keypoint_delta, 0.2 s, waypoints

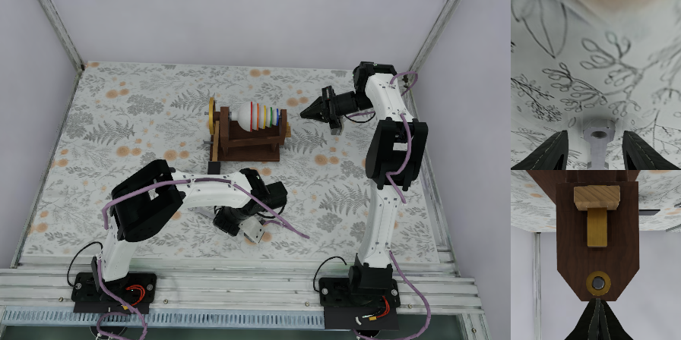R 160 794 629, -90 44 1, -1 0 -100, 0. L -56 936 373, -33 93 17, -43 1 -90, 36. Camera 956, 3 87 49, 100 -3 0

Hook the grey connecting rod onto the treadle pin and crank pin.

R500500500 L494507500495498502497499501
